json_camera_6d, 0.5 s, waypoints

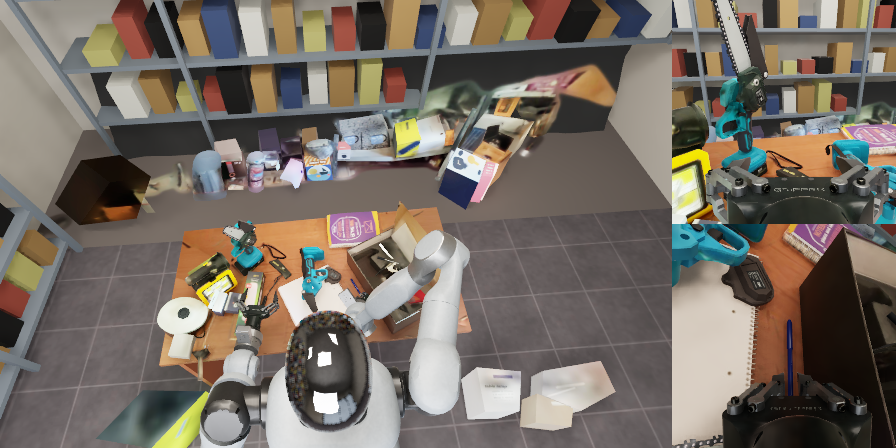R 94 284 1457, 9 -6 99, 81 -58 -11, 15. L -265 232 1316, 5 -66 75, 100 3 -4, 102. Camera 1393, -1 -56 -83
{"right": {"position": [0.094, 0.284, 1.457], "rotation": [-0.586, -0.810, 0.005, 0.805, -0.584, -0.106], "gripper": 0.015}, "left": {"position": [-0.265, 0.232, 1.316], "rotation": [-0.001, -0.748, -0.664, 0.999, 0.033, -0.039], "gripper": 0.102}}

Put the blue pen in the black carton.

{"right": {"position": [0.097, 0.284, 1.478], "rotation": [-0.588, -0.809, 0.007, 0.803, -0.585, -0.109], "gripper": 0.000}, "left": {"position": [-0.265, 0.232, 1.316], "rotation": [-0.001, -0.748, -0.664, 0.999, 0.033, -0.039], "gripper": 0.102}}
